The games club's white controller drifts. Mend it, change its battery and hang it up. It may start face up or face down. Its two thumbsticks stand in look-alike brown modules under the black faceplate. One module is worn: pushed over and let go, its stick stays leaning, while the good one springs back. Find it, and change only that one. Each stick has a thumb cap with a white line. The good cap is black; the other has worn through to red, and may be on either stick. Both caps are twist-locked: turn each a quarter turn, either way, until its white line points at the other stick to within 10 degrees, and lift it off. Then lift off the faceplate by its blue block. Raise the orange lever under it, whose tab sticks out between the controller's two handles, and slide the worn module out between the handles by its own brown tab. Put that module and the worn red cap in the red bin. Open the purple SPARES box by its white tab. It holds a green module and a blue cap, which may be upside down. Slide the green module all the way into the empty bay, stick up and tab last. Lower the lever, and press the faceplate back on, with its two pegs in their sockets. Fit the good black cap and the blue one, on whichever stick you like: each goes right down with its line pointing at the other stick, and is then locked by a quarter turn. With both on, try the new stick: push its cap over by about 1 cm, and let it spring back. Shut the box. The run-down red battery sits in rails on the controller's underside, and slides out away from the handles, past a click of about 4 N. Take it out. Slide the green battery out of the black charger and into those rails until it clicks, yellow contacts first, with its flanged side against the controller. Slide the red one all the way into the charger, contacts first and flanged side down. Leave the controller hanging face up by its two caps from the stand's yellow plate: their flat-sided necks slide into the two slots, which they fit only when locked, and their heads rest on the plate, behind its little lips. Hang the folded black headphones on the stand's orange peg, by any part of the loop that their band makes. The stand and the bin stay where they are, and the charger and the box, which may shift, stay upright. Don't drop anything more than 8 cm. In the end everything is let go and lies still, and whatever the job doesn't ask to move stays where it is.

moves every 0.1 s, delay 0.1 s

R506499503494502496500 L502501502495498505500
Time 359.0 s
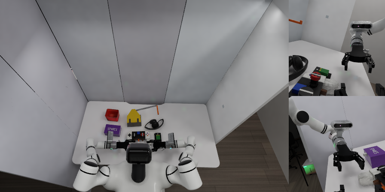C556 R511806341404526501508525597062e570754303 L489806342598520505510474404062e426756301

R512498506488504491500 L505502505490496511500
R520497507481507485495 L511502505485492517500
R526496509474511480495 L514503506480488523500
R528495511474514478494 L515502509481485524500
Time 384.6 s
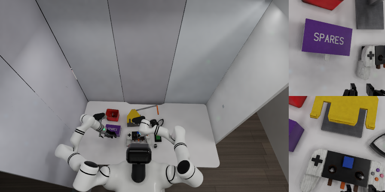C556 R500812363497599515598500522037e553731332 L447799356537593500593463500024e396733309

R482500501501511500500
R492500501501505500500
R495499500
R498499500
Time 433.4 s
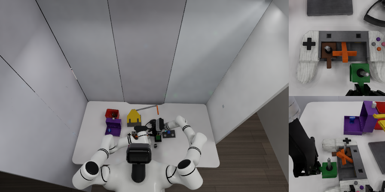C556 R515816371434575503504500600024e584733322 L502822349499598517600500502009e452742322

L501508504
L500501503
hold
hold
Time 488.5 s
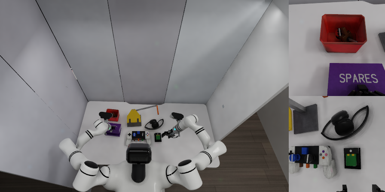C556 R547799357463593500593537501052e603725310 L437814381504593536599500489000e398732313

L499514488
L500511491e503510493
L500509493e503509494
L501508494499499500500
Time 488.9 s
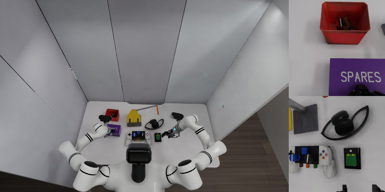C556 R547799357463593500593537501052e603725310 L436819377504594535599500489000e398735309

L502505497
L501502498
L500493494
L501484489
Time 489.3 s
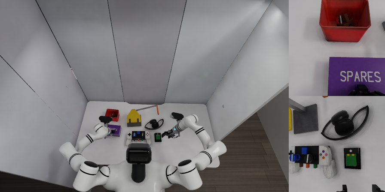C556 R547799357463593500593537501052e603725310 L437820376504594535599500489000e397736308

L499477481
L498475473
L497483476
L496490485
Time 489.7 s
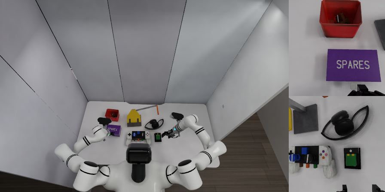C556 R547799357463593500593537501052e603725310 L437811368504594534599500489000e394733306

L497495493
L499498498e501504497
Le502505498
L502501499
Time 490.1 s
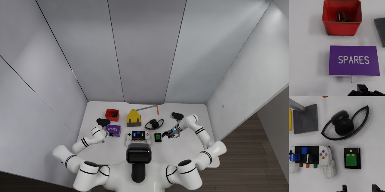C556 R547799357463593500593537501052e603725310 L436809365503594534599500489000e392733304

hold
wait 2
R487503501500500497500 L506499500499507499514
R475506501500500494500 L512498501498514498509
R453507501501498491500 L520495505498524495521
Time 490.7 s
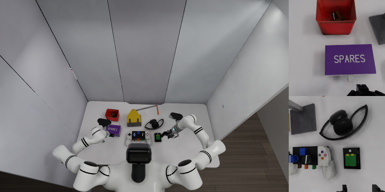C556 R545800357466594500594534499052e600725313 L439809365507594533598499481006e392732304

R442510502501499488500 L527493507499532493514
R433509503501497487495 L530494508501533492522
R434510503501497486495 L531497508502533491514e505499509
R437509502501496488494e418503528 L532502507504533490515e510508507
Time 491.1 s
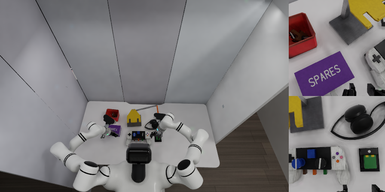C556 R524805358485599499599515498049e581727327 L450807366529593523577491437031e391728307

R441508499500497489500e418500516 L535506505505532488509
R457507497500498492500 L536511504507531487508
R470504497501497495500 L536512506509531486500
R488502499 L534513503508526487500
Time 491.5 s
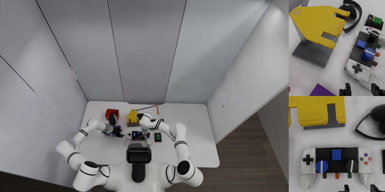C556 R504808358498600499600502500045e554726335 L462811369552585512534492406045e397732311

R494500499 L533512503507522488500
L524509501505516491500
L518504500503509493500
L509501500501504497500
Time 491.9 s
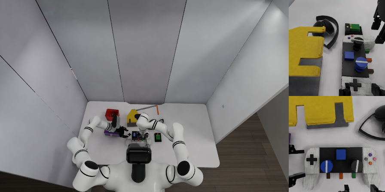C556 R502808358500600500600500501045e550726335 L472816370566575503505500400046e408737318

L504500500
hold
hold
hold
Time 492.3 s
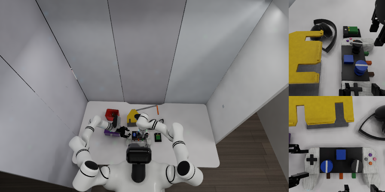C556 R502808358500600500600500501045e549726335 L473816370567574502503500400046e410737319

R500505511 L504507499
R500509522 L507513500
R498512522 L506512500
R496512516 L504507500
R496511511 L503504500
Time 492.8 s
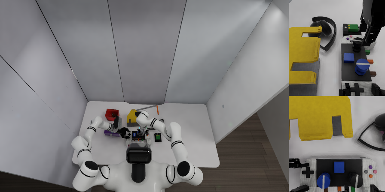C556 R503813366501600500600499501045e546725335 L475820370567575501503499400046e413738320

R496506506 L502502501
R499506501 L501503501
R502507500 L500504501
R504507499 L500503501
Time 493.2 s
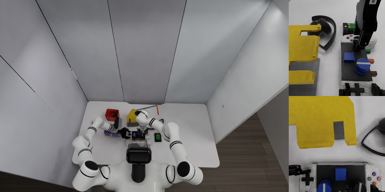C556 R503815368500600500600500501045e543724335 L476821370567575501502499400046e414738320

R505503499 L500503500
R506501499e506496503 L499503500
R507500501e507495504 L499503499
R503499502 L499503499
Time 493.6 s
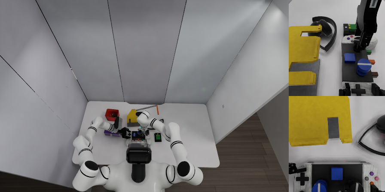C556 R505817368501600500600499501045e545725335 L476821370567574501502500400046e415738321

R504500501 L498503499
R506500500 L498503499
R508500500 L498503499
R506500500 L498503499
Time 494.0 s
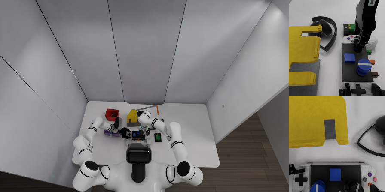C556 R506817368500600500600500501045e547724336 L476821370567574501502500400046e415739321

R504500500 L498503499
R504501500 L498502499
R504501500 L498502499
R503500500 L498503499
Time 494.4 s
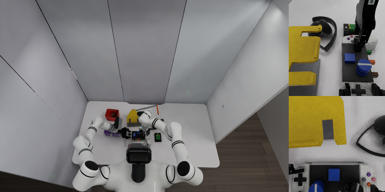C556 R506817368499600500600501501045e548725336 L476821370567574501503500400046e415739320

R503500500 L498503499
R503500500 L498503499
R503501500 L498502499
R502501500 L498502499
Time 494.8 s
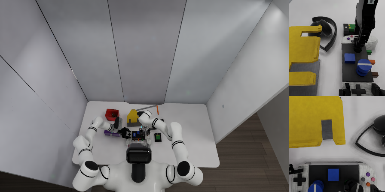C556 R507817368500600500600500501045e548725336 L476821370567574502503500400046e415739320

L498503499
L498503499
L498502499
L498502499
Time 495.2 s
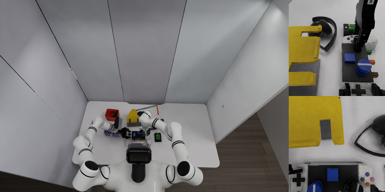C556 R507817368500600500600500501045e548725336 L476821370567574502503500400046e415739320

R496500500 L498503499
R493500500 L498503499
R490499499 L498502499
R490499499 L498502499
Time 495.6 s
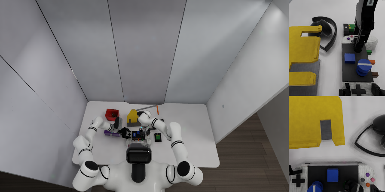C556 R507817368501600500600499501045e546724336 L476821370567574502503500400046e415739320

R489499499 L498503499
R488499500 L498503499
R488499500 L498503499
R489499499 L498502499
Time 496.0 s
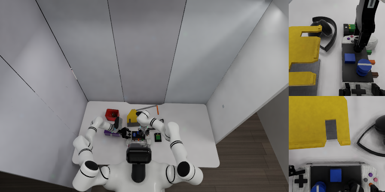C556 R505817369502600500600498500045e544724335 L476821370567574502502500400046e415739320

R491499499 L498502499
R492498499 L498503499
R493498499 L498503499
R493498499 L498503499
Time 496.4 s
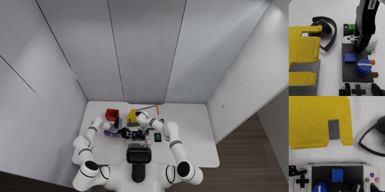C556 R504817368502600500600498501045e543724335 L476821370567574502503500400046e415739320

R493499499 L498502499
R495499500 L498502499
R497499500 L498503499
L498503499
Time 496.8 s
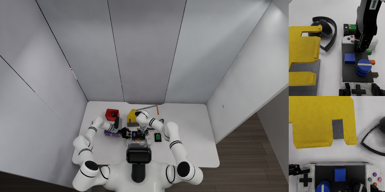C556 R503817368500600500600500501045e543724335 L476821370567574502503500400046e415739320

L498502499
L498502499
L498503499
L498503499
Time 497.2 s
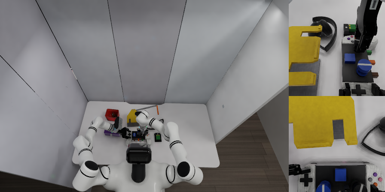C556 R503817368500600500600500501045e543724335 L476821370567574502503500400046e415739320

L498502499
R500500500500500500494 L498502499
R500500500500500500494 L498503499
R500500500500494500488 L498503499
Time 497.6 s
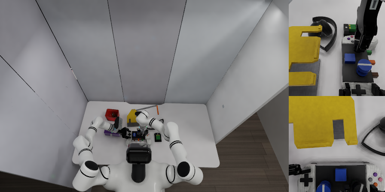C556 R503817368500600500600500501041e543724335 L476821370567574502503500400046e415739320

R500500500500489500488 L498502499
R500500500500487500488 L498502499
R501500500500487500488 L498503499
R501500501500487500488 L498503499
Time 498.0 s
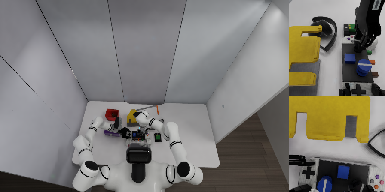C556 R502817368500600499599500517028e543723335 L476821370567574502503500400046e415739320

R502501501500487499494 L498502499
R502501501500493499494 L498502499
R501500500500499500494 L498503499
R501501499500500500519 L498503499
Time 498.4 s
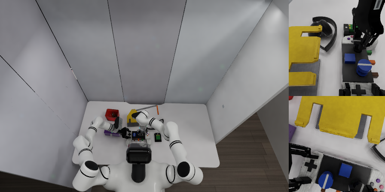C556 R502817368500600499595500531027e543723335 L476821370567574502503500400046e415739320

R502501500500500500519 L498502499
R502501500500500499513 L498502499
R503501500 L498503499
L498503499
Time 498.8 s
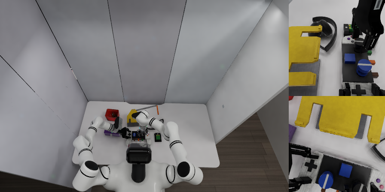C556 R502817368500600500595500530045e543723335 L476821370567574502503500400046e415739320

L498502499
L498502499
L498503499
L498503499
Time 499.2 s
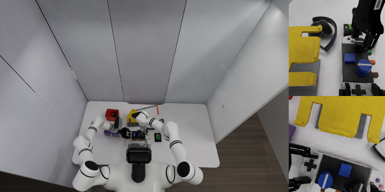C556 R502817368500600500595500531045e543723335 L476821370567574502503500400046e415739320

L498502499
L498502499
L498503499
L498503499
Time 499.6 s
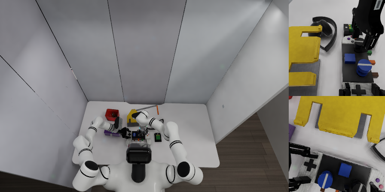C556 R503817368500600499595500531045e543723335 L476821370567574502503500400046e415739320

L498502499
L498502499
L498503499
L498503499
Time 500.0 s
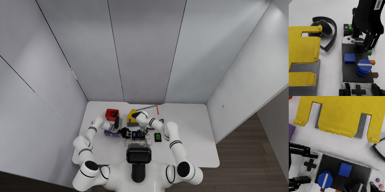C556 R503817368500600499595500531045e543723335 L476821370567574502503500400046e415739320

L498502499
L498502499
L498503499
R500491500 L495497499
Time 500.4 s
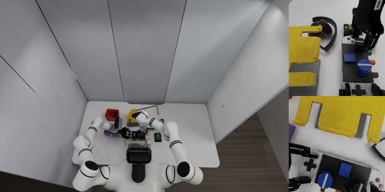C556 R503817368500600499595500531045e543723336 L476821370567574502503500400046e414738320

R500483500 L493491498
R511480499500503501500 L492486499
R521481497501506501500 L493485501
R540488493500510500500 L495492501
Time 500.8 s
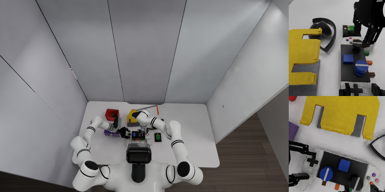C556 R504811366500600499596501529045e549722337 L475818370567574501503499400046e412738319

R550493491500512499500 L497497501
R555506490500512499500
R551515490500511499500
R544520490500511499500
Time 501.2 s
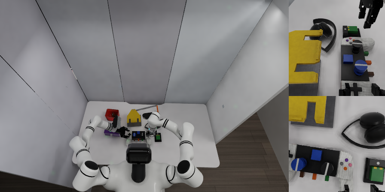C556 R520809362500600500599500517045e566724335 L474817370567575501503499400046e410737319

R536520492501509500500e530517480
R525515495500506501500e520513484
R516509496500504500500
R506503500
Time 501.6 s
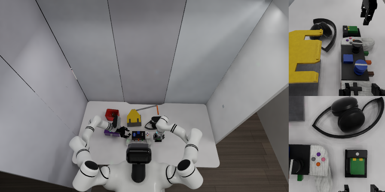C556 R535818358500600499600500504045e578730328 L473817370567575501503499400046e410737319

R502501501
R501500502
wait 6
R500506510
R499511519
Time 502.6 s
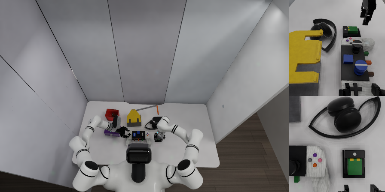C556 R537819359501600500600499503045e579730327 L473816370567574501503499400046e410737319

R495507513
R493507509
R496510511
R496509511
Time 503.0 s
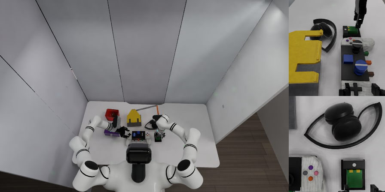C556 R537823364501600500600499503045e575731329 L473816370567574501503499400046e410737319

R494507508
R494506507
R495503503
R496502501
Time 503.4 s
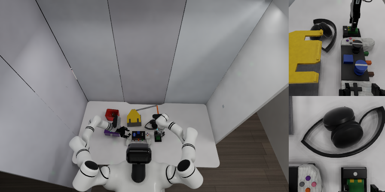C556 R537826368501600500600499503045e572731330 L473816370567574501503499400046e410737319

R496504500
R497506500
R497506499
R498506499
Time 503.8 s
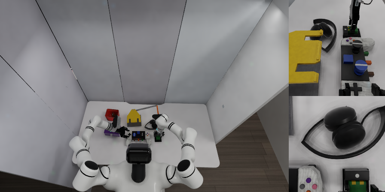C556 R537828368501600500600499503045e571732329 L473816370567574501503499400046e410737319

R498505499
R499503499
R498501499
R499501499499500500494
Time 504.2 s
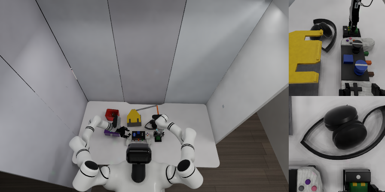C556 R537829368500600500600500503045e570732329 L473816370567574501503499400046e410737319

R499501499500500500494
R497499499500500501488
R498500499500500501488
R500500500500500500488
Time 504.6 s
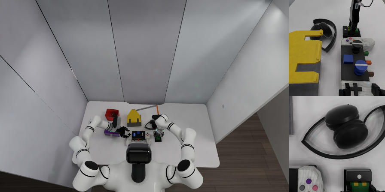C556 R536829368500600500600500503035e570732329 L473816370567574501503499400046e410737319

R501500500500500500488
R501500500500500500494
R500500500500500500494
R500500500500500500494
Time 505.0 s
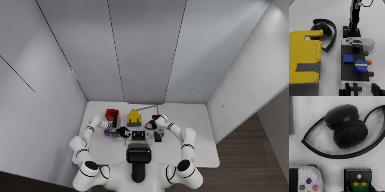C556 R536829368500600500600500503034e570732329 L473816370567574501503499400046e410737319

R500500500500500500504
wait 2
R500500499500500500509
R500501497
R500501494
R501501490
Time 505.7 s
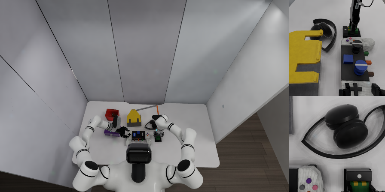C556 R536829368500600500600500503034e570733329 L473816370567574501503499400046e410737319

R502501488
R502501488
R502501489
R502501489
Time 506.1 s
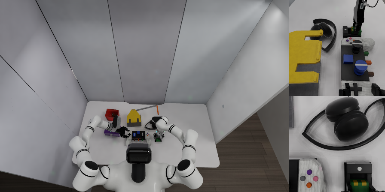C556 R536829364500600500600500503034e573734327 L473816370567574501503499400046e410737319

R501501489
R501501491
R501501492
R501501492
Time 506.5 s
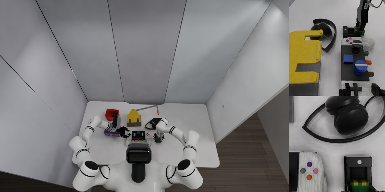C556 R536829361500600501600500503034e575735326 L473816370567574501503499400046e410737319

R501501491
R501501491
R501501493
R501501496
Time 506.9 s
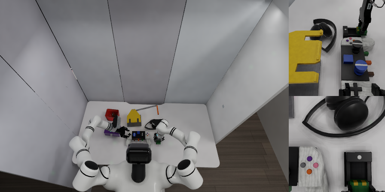C556 R536829358500600501600500503034e576735325 L473816370567574501503499400046e410737319

R501501497
R501501498
R501501498
R501501497
R501501498
R501501498
R501501498
R501501498
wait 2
R501499488499500500504
R502497480
R501497487
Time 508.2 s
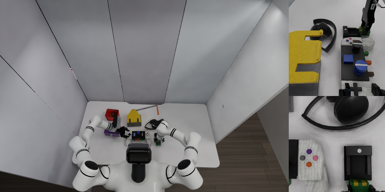C556 R536829354500600499600500503034e578736323 L473816370567574501503499400046e410737319

R501498492
R500498491
R500499490
R500499493
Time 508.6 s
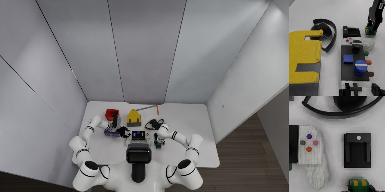C556 R537829348500600499600500503034e581737321 L473816370567574501503499400046e410737319

R500498497
R500500499
R500502499
R498502498
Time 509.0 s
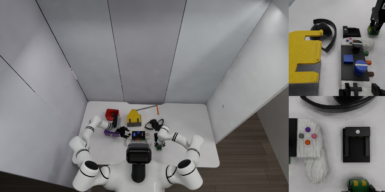C556 R537829346500600499600500503034e582738320 L473816370567574501503499400046e410737319

R497503501
R496504502
R497503503
R497501502
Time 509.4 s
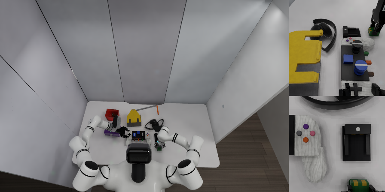C556 R537831345500600499600500503034e582738319 L473816370567574501503499400046e410737319

R498499503
R498499503500499501517
R498499503500499501517
R498498504501500500512
